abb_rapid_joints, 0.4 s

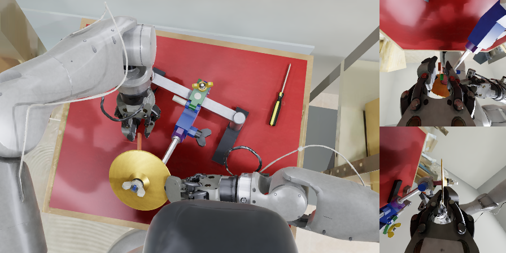R joints -16 -39 -17 -122 -157 11 -9, 220 76 210, -7 97 -23, -51 16 84, 4. L joints -30 -74 58 -80 -74 26 -69, 336 155 158, -52 -10 -85, 10 -99 6, 17. Camera 179 26 1255, 16 2 -99, 13 -99 0
T_ROB_R: MoveAbsJ [-15.8,-39.3,-16.6,-122.4,-156.7,10.8,-8.6], vmax, fine, tool0;
T_ROB_R: g_MoveTo 3.9;
T_ROB_L: MoveAbsJ [-30.0,-73.6,57.8,-79.9,-74.2,25.5,-69.5], vmax, fine, tool0;
T_ROB_L: g_MoveTo 17.2;

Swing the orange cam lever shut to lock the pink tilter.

T_ROB_R: MoveAbsJ [-13.9,-39.5,-18.8,-122.4,-156.2,11.3,-7.6], vmax, fine, tool0;
T_ROB_R: g_MoveTo 0.0;
T_ROB_L: MoveAbsJ [-29.7,-79.6,56.3,-78.3,-69.4,21.2,-72.2], vmax, fine, tool0;
T_ROB_L: g_MoveTo 16.5;
